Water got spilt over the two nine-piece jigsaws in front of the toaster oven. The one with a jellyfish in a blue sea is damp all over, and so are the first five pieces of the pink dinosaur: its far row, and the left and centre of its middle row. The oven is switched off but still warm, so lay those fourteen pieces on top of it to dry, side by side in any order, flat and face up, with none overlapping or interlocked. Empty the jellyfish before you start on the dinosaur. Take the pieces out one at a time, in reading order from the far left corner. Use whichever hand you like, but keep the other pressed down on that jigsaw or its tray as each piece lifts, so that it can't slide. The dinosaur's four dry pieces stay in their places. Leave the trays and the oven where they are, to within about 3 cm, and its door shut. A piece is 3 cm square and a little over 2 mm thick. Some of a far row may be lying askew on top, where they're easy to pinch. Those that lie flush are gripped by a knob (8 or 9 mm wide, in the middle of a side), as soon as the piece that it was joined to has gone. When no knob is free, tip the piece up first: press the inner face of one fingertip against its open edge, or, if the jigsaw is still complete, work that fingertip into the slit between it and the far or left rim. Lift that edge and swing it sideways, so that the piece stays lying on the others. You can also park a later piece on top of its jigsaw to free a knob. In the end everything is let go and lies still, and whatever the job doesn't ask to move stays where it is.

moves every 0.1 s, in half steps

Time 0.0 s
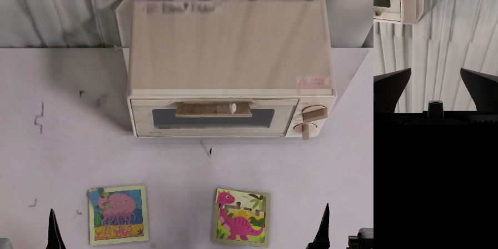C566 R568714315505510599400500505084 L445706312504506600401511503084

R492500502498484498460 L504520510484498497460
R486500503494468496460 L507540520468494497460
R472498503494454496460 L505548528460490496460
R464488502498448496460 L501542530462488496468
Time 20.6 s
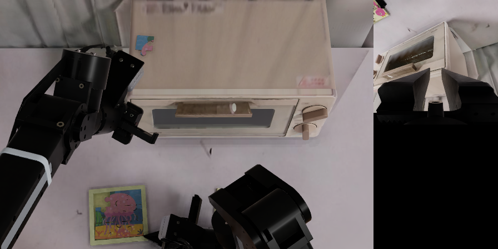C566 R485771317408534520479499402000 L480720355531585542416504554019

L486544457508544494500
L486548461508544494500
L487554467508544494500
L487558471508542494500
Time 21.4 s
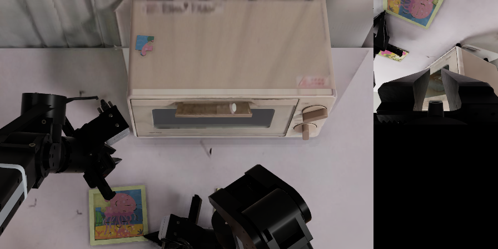C566 R485771317408534520479499402000 L473741345551582527447504585019

L491546478504530494500
L489552479506536492500
L491546478502528494500
L491546476504530494500
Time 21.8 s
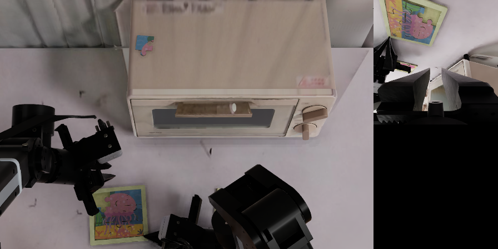C566 R485771317408534520479499402000 L471751342557580519464503593019

L491552474504534492500
L489544477502528494500
L491538480504526494500
L495536482504528494500
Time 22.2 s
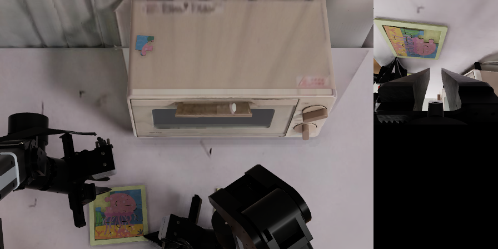C566 R485771317408534520479499402000 L468760339561579511480501598019

L493540476500526494500
L495524482500518494500
L501518488500510494500
L504516492498504494500
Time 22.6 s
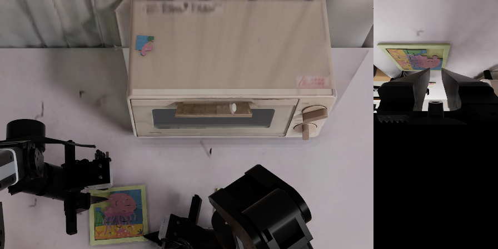C566 R485771317408534520479499402000 L467767337562578505490501600019

L506516494
L506512494
L504510496
L504510494
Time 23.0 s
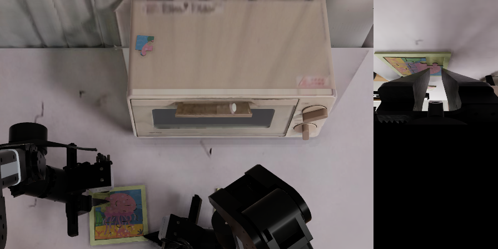C566 R485771317408534520479499402000 L467770337562578505491501600019

L504512494
L506510494
L504504494
L502500494
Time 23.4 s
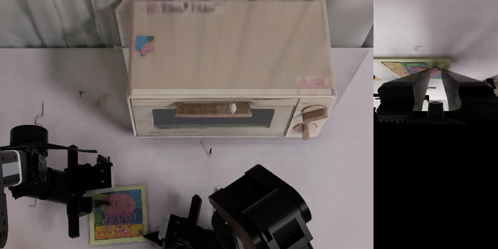C566 R485771317408534520479499402000 L467772337563577505491501600019

L502500492
L502500492
L502500492
L502500492
L502500494
L502500494
L500500494
L500500494
hold
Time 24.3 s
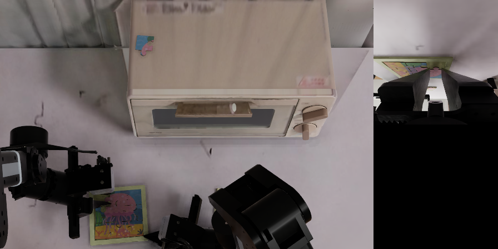C566 R485771317408534520479499402000 L467772336564577505491501600019

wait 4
L500502500
L500504500
L498504500
L498504500
L500504500
L500504500
L498504500
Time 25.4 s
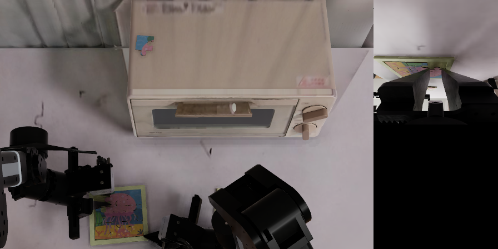C566 R485771317408534520479499402000 L467772336564577505491502600019

L498504500
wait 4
L500500502
L500498506
L500498504
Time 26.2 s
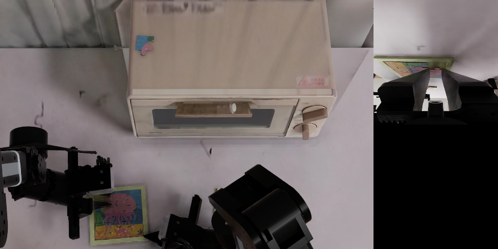C566 R485771317408534520479499402000 L467772336564576505490502600019

L500498504
L500498504
L500498504
L500498504502500502480
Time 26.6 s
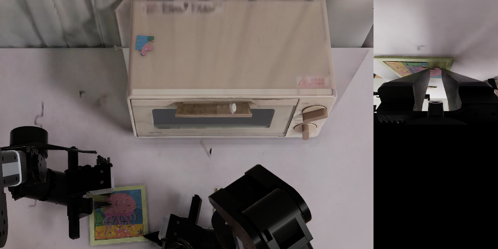C566 R485771317408534520479499402000 L467772336564577505490502600014

L500498504502500502480
L500496500500500500492
L498494500500500500493
L498490500500500500493
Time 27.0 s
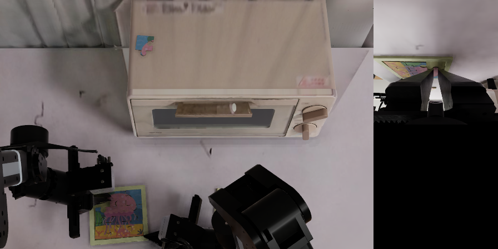C566 R485771317408534520479499402000 L467772336563577505490502600007

L500486500500500500493
L502482502
L504478502
L506482502
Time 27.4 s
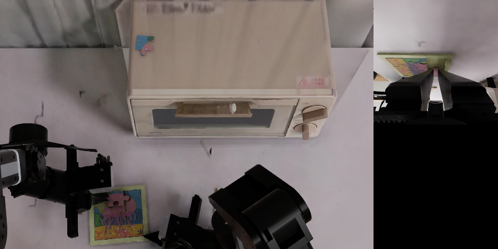C566 R485771317408534520479499402000 L466770336562579504490502600007

L506488504
L506492502
L506492502
L506492504
L506492504
L506492502
L506492502
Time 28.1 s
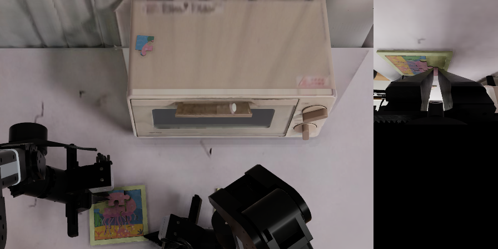C566 R485771317408534520479499402000 L467769336562578505490502600007

L504494502
hold
hold
hold
L500476500
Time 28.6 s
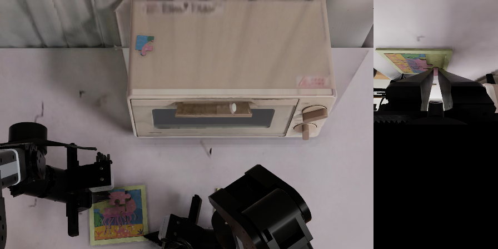C566 R485771317408534520479499402000 L467768337563577505490502600007

L500452500
L509426512500484500493
L521414523500468498493
L527408531500458498493
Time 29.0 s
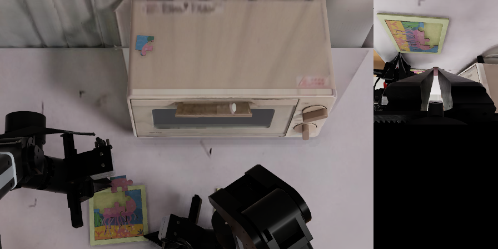C566 R485771317408534520479499402000 L470753339563577513479501598007

L524408535498454500493
L520410537498454502493
L520410537498454502493
L518412539500452502493
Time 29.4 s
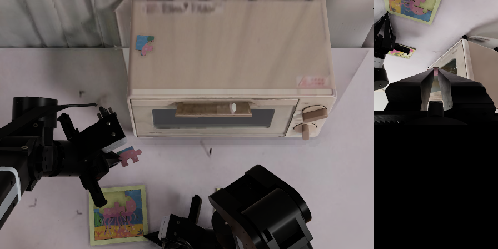C566 R485771317408534520479499402000 L476736344558576528454502589007

L518408543500452502493
L518414551502452502493
L516422553502452502493
L511436559500450502493
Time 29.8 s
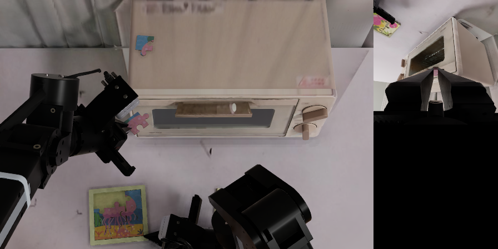C566 R485771317408534520479499402000 L480720352548577543432501573007

L509442566500450500493
L509458574502452500493
L507470578502452502493
L500484556502466502493
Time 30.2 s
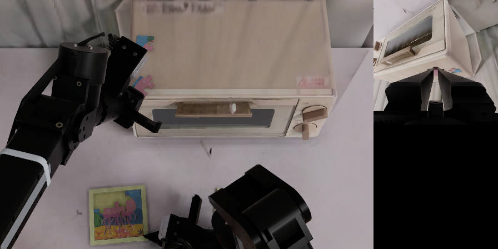C566 R485771317408534520479499402000 L484713363535577553415502553007

L497490560504468502493
L499494574504466502493
L499494564506470502493
L497498562504470502493
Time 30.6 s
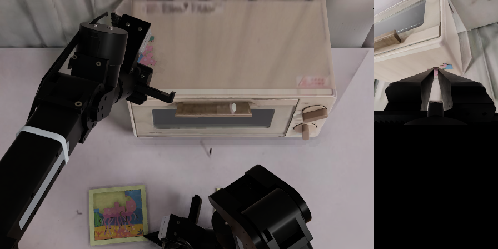C566 R485771317408534520479499402000 L485713373526577558408502538007

L499500576504468502493
L495500560504474504493
L495504558504472504493
L497502572506468502493
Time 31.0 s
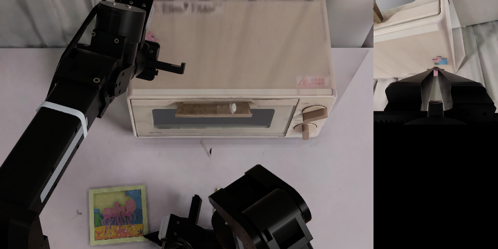C566 R485771317408534520479499402000 L486714385516577562403502524007

L495504560506474502493
L493508558504474502493
L497502572504468502493
L495504558504474504493
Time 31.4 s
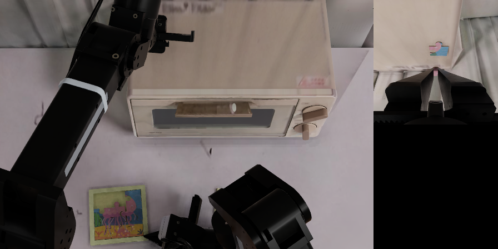C566 R485771317408534520479499402000 L488716396507576564400502509007

L492520534502480504493
L491522530504484504493
L491524526504488504493
L491526516504492504493
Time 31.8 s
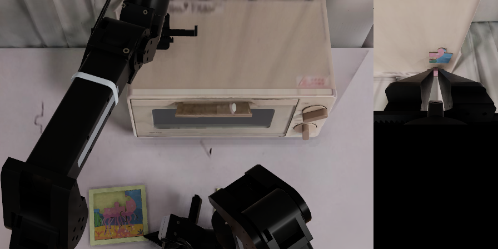C566 R485771317408534520479499402000 L488721399503578563400502502007

L491512512506494504493
L491502512506496504493
L492500508504496504514
L492500508504496504513
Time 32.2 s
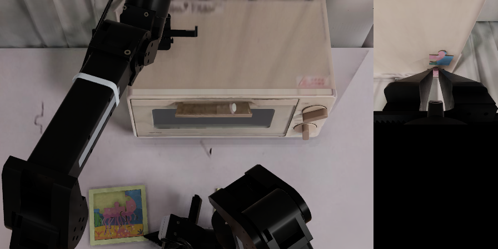C566 R485771317408534520479499402000 L488721399502577564400502502014

L492494508504496504510
L490486506
L492462506
L494442506
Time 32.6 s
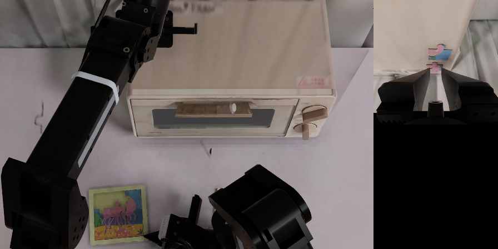C566 R485771317408534520479499402000 L487717400502576564400501501019

L494456506
L494488504
L494506502
L496502504
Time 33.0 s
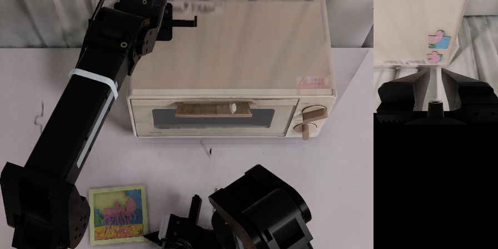C566 R485771317408534520479499402000 L487714399502577564400501501019

L496496506
L496496506
L496498506
L498498506
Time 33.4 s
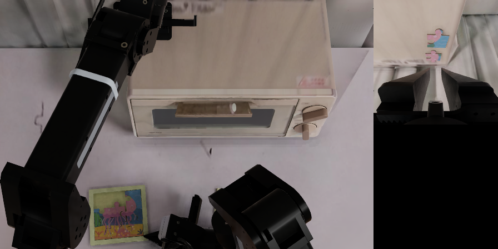C566 R485771317408534520479499402000 L487714400500576565400500500019

L500498504
hold
hold
hold
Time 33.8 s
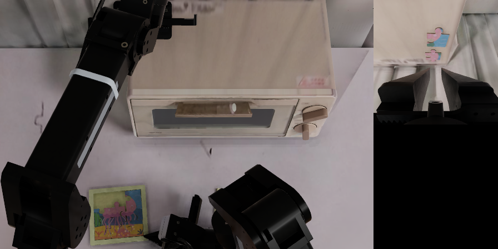C566 R485771317408534520479499402000 L487713400500576565400500500019

L499498470494500500528
L497498440490498500528
L497492426490498498516
L499488428492498498500
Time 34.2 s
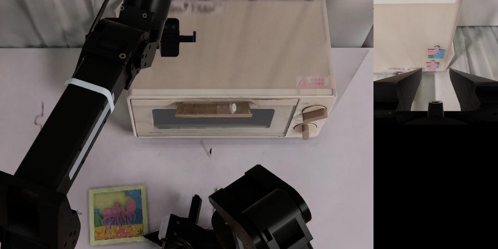C566 R485771317408534520479499402000 L486713389499580560400500500046

L497490426492496498500
L497494428490496498500
L497496426490496498500
L495502422488498499500
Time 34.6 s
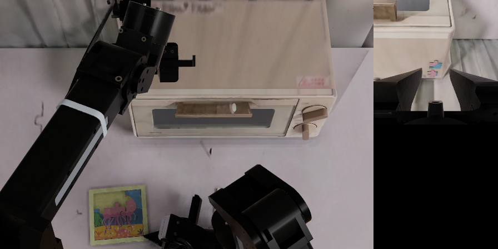C566 R485771317408534520479499402000 L486713376499583555400500498046

L495504422488498499500
L493512424486496499500
L491522426486496499500
L491528428486496499500
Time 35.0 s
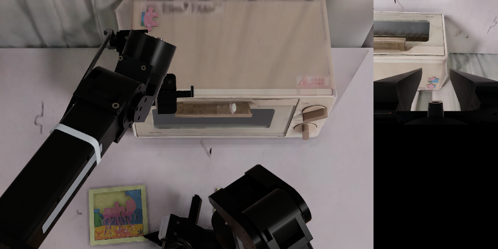C566 R485771317408534520479499402000 L485716362498588548400500497046

L493538434486496499500
L495546442486496497500
L496552448486498497500
L496556456486498497500
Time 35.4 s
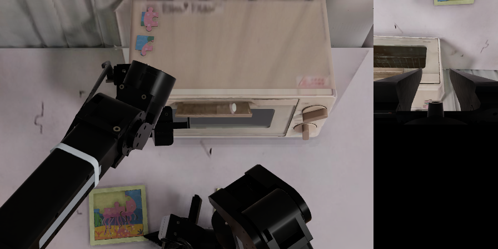C566 R485771317408534520479499402000 L483725351497592540400499495046

L498562462488498497500
L496564466488498495500
L497566468488498495500
L497568472490498498500
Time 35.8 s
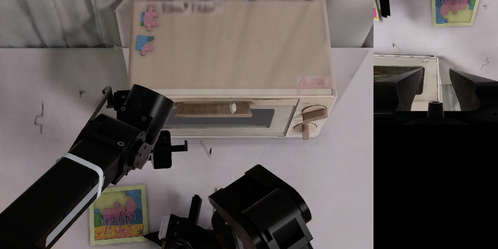C566 R485771317408534520479499402000 L482738345497594533400499494046

L495568474490496498500
L493570474488496497500
L493570472488498495500
L495570472488498497500
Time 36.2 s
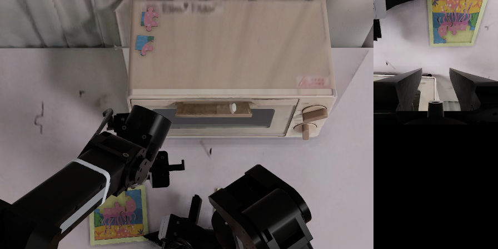C566 R485771317408534520479499402000 L481751340497596526400499492046

L495568472488498497500
L495562474490498498500
L495554476490498498500
L497542482492498498500
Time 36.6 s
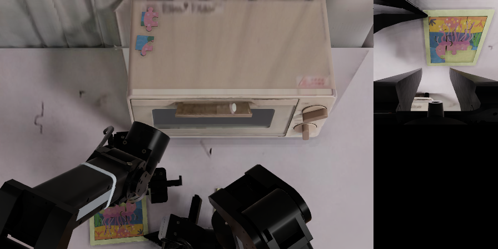C566 R485771317408534520479499402000 L480763336497598520400499491046

L499524486
L498522490
L500522494
L498524492
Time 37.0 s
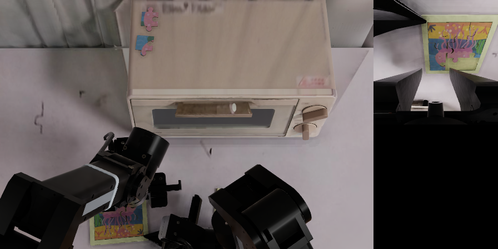C566 R485771317408534520479499402000 L480767335497598519400499491046

L498518494
L500516494
L498516492
L498518492
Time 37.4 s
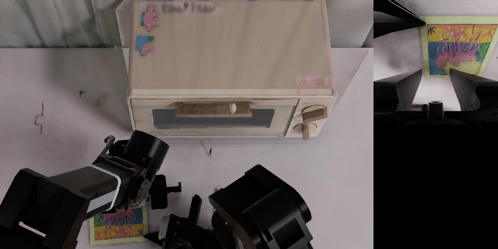C566 R485771317408534520479499402000 L480771335497598520400499491046

L498518492
L498510492
L498504492
L498502492
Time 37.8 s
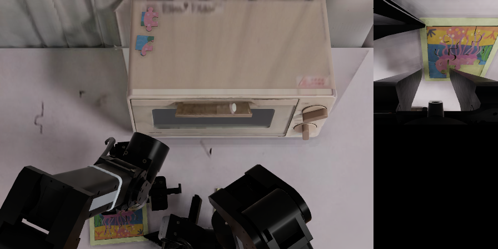C566 R485771317408534520479499402000 L480772335497598520400499490046

L498502492
L498502492
L498502492
L500502494
L500502492
L498502494
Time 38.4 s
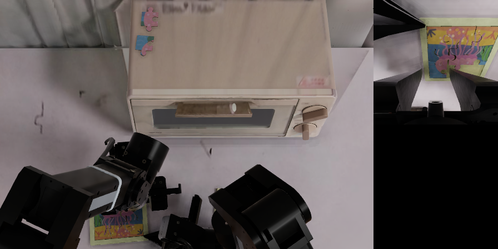C566 R485771317408534520479499402000 L480772335497598520400499490046

L498502494
L498502494
L500502496
L500502496
L500502496
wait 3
L500500498500500500489
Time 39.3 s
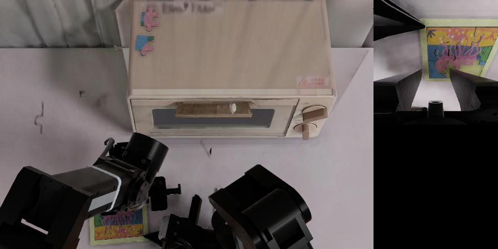C566 R485771317408534520479500402000 L480772335497598519400499490044

L500500500500500500489
L502500500500500498493
hold
hold
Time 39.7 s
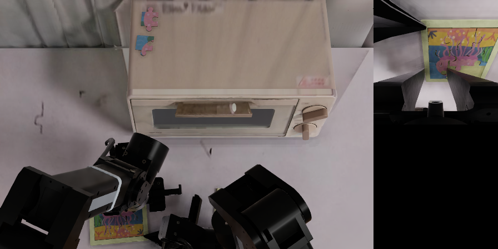C566 R485771317408534520479500402000 L480772335498598519400500491037

hold
L498498502499500512500
L500496502499500524500
L498494500499494532500
L498492500498490534500
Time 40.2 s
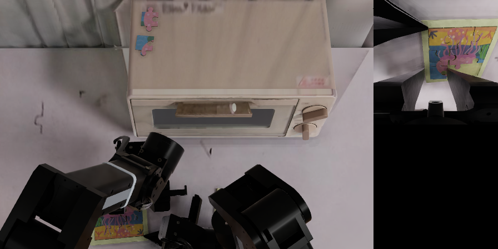C566 R485771317408534520479500402000 L480772334484597517402486490037

L500492498497480524500
L502494496499470514500
L504496496500464506500
L508496496502462502500
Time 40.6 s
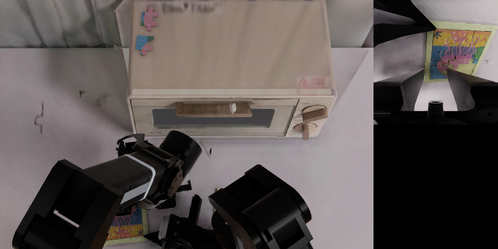C566 R485771317408534520479500402000 L480771334472595512406475475038

L510500498507474486500
L510502500511486472509
L512502503507494474514
L514500505503498484508
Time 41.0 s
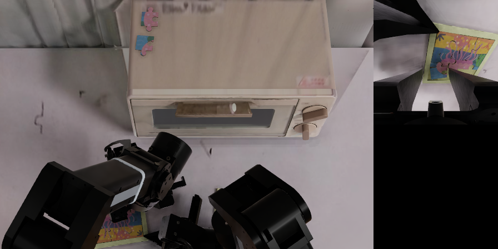C566 R485771317408534520479500402000 L479772333479597513407485465046

L514490507502500492500
L512484507504500494500
L508468508
L505452514506500500500
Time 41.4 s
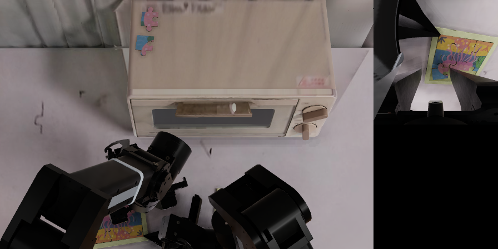C566 R485771317408534520479500402000 L481769331482598511407487466047

L491448530508496494500
L476448545511494488500
L466450553513492485500
L468450555515494485500
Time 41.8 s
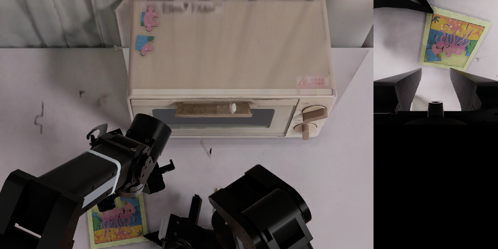C566 R485771317408534520479500402000 L475762336488599513408494461047

L484464537511498488500
L499478526508500494500
L505486518508502498500
L505488518508502500500
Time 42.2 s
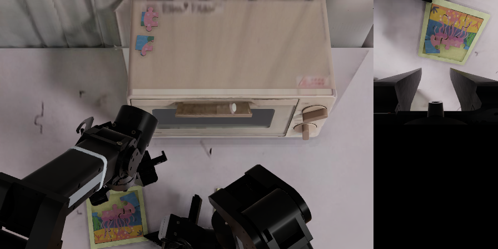C566 R485771317408534520479500402000 L474760338492599513408498460047

L503488518508502500500
L503488518508500500500
L501488516508500500500
L499492512
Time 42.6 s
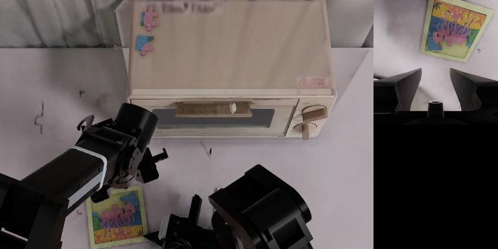C566 R485771317408534520479500402000 L475759340492598516408499460047

L500496506
hold
hold
hold
hold
